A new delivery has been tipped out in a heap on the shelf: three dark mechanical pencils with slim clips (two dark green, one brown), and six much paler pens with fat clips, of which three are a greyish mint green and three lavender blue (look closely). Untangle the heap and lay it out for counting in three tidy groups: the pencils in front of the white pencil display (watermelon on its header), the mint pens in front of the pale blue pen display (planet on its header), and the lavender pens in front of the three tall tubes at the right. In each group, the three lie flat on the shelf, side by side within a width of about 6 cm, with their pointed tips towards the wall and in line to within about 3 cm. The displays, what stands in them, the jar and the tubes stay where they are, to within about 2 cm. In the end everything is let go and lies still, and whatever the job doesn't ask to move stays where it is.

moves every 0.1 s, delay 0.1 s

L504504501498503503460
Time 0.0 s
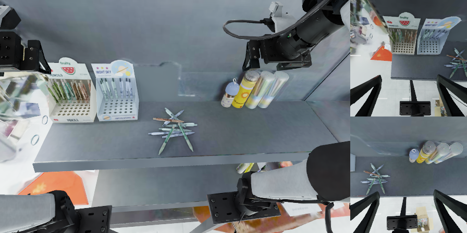C550 R561567348495587549600500510099 L414566331494587550599500513098

L508508503496507505460
L523516508493517509460
L536523513491527512468
L548530518490536515480
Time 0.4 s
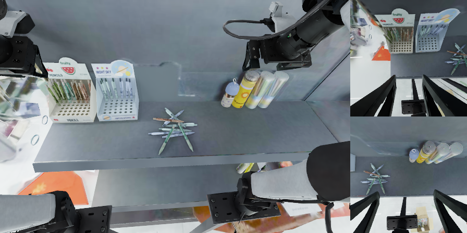C550 R561567348495587549600500510099 L419569332496589546600504502040

L553534521491541516495
L554537522492543516500
L554538521493544515500
L557539520494545512500
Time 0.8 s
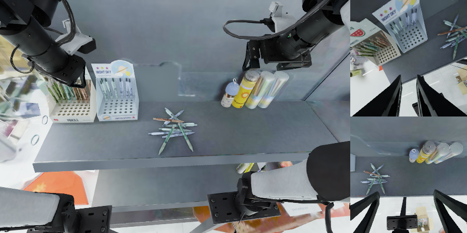C550 R561567348495587549600500510099 L439581339503593536590514458028

L560540518494546510500
L561535521497545507500
L562530525500544505500
L562532524500543503500
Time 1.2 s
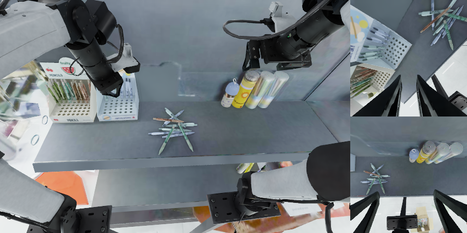C550 R561567348495587549600500510099 L458595347507596527559517421028

L564533523500543502500
L566532523500543500500
L567531523500542499500
L565530522500539497500
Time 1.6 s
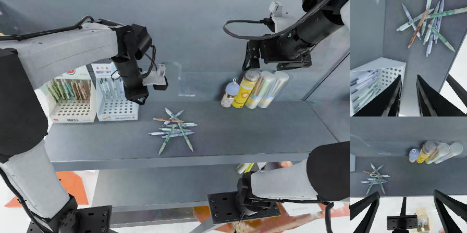C550 R561567348495587549600500510099 L477610354512598517521514403028

L563530520500537496500
L552528516499530495500
L542526513499523496500
L526522504498515497500
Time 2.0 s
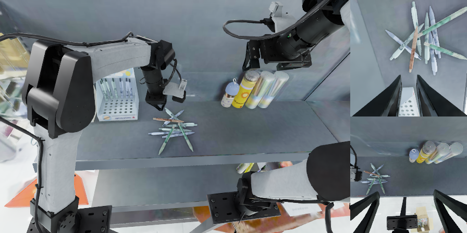C550 R561567348495587549600500510099 L492624359516598508489509401028

L516520498497509498500
L511510497498506497500
L510505498499504497500
L509503498499503497500
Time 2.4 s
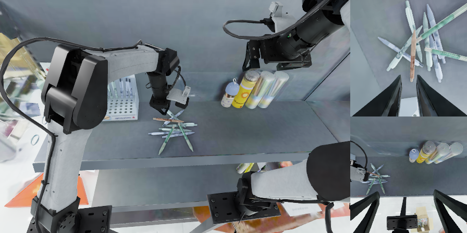C550 R561567348495587549600500510099 L495629360515599504481507402028

L509503498499503497500
L509503498499503497500
L509504498499503497500
L507504497499503498500
L505503498
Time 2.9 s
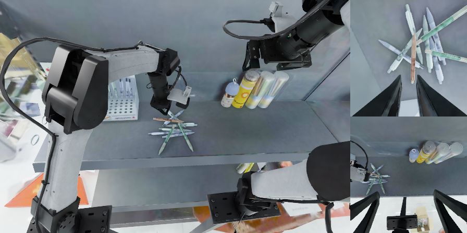C550 R561567348495587549600500510099 L497630360517598504480507402028

L502501499
hold
hold
hold
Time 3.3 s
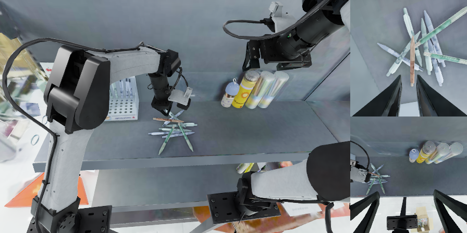C550 R561567348495587549600500510099 L498630359518598502478506403028

L500504500499500500500
L501508500
L502517499497500501500
L502524497495500502500
L502526495494500503500
L502523495495500503500
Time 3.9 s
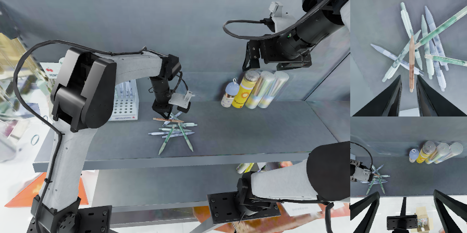C550 R561567348495587549600500510099 L498636358517599498478502402028

L503512498
L502504500
L502500502
L501500501
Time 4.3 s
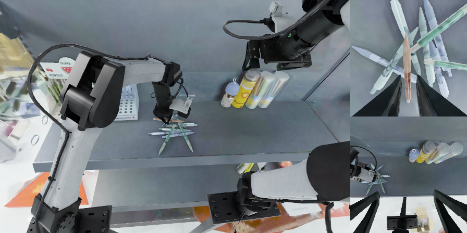C550 R561567348495587549600500510099 L498641357515599494477498403028

hold
hold
L500500500500499500472
L500500500500499501472
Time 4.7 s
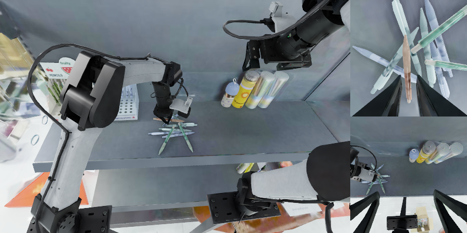C550 R561567348495587549600500510099 L498641357515599495477498403019

L499500501500499501492
L499500500500499501492
L499500501500500501492
R494498495502494497460 L500488503503500499492
R489496489503488493460 L501476505505500498492
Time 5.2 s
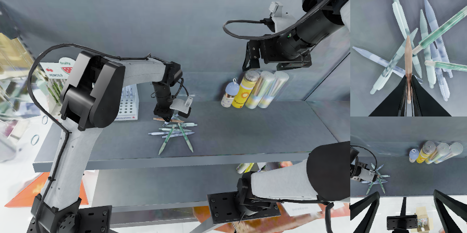C550 R561567348495587549600500510088 L499641357515599495477499403009

R476506487502475487460 L496469507506498497492
R467514486501466481465 L490462510507497497492
R459527488499455476477 L481454509509493497492
R456534489499449473494 L473449507510489499492
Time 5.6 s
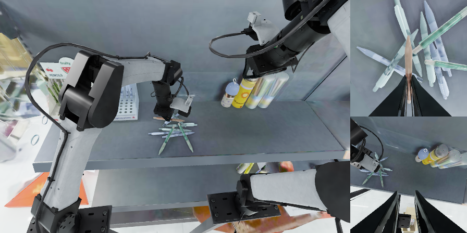C550 R551572344492589545592489537028 L498639358516599497477500403009

R454544492498443471500 L455454496508481501492
R453550493497439470500 L442461487506475502492
R453550492498437471500 L430470479504468503492
R452550491500435473500 L424475479503463503492
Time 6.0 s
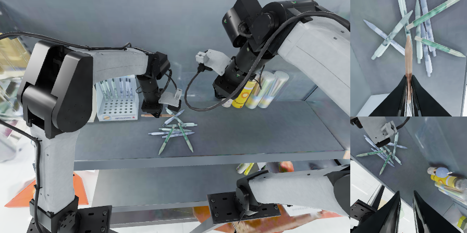C550 R533588341491593536548473583025 L485629353515599502495503400010

R452548490501434475500 L420480479503459504492
R452548488501433477500 L419484480503456504492
R451549488501434478500 L418487481503453503492
R451550487501434479500 L418489482504450503492
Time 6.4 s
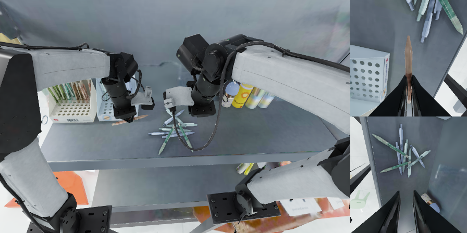C550 R515605337491595529477470593025 L460626344508600505536502407010

R452549486500437482500 L418491482505448503492
R453549485498440485500 L418493482505446503492
R459538493499453489500 L417493483505445503492
R464528500500464493500 L416493485505444503492
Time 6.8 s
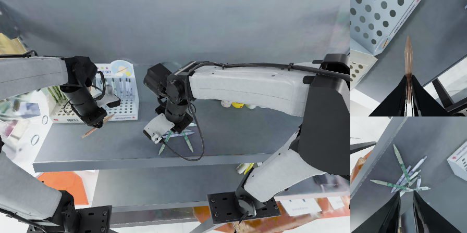C550 R498622333492597522423480560025 L433626337502600508580503440010

R482521502499480494500 L419495493505447503492
R495518502499491495500 L421497499504450503492
R498509502500496498500 L438504501502461503492
R497503502 L452509504500470502492
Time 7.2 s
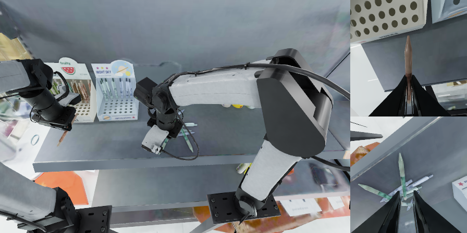C550 R495631332496598518411489543025 L408628333497600509600504491010

R498501501 L479512502498485500492
R498501501 L497515500497495497492
R498501501 L502507501
R498501501
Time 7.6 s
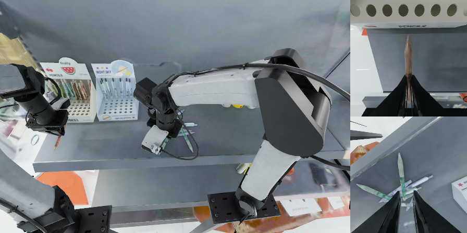C550 R495632332496598518410489543025 L402634332497600503600502507010

L499498501
L499497501
L499498501
L499498501
